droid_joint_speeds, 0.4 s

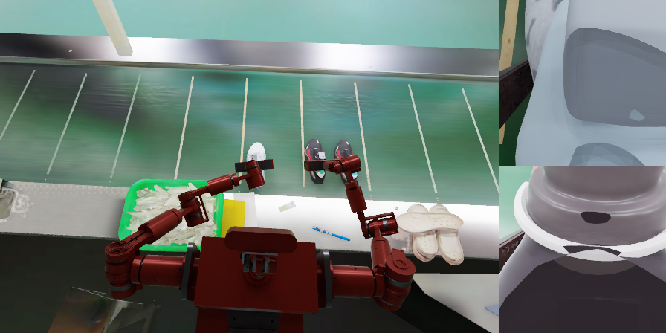R joints 145 -76 -118 -70 26 85 15, 583 -280 19, 52 6 -85, 12 -99 1, 77. L joints -135 -115 158 -52 -11 78 -77, 542 10 20, 43 -7 -90, 10 -99 13, 77. Camera -109 26 1298, 46 1 -89, 5 -100 1

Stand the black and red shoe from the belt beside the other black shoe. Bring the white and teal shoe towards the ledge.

[0.00, -0.01, -0.01, 0.01, -0.01, -0.02, 0.01, 0.62, 0.01, 0.00, 0.01, 0.01, 0.01, -0.02, -0.01, 0.62]
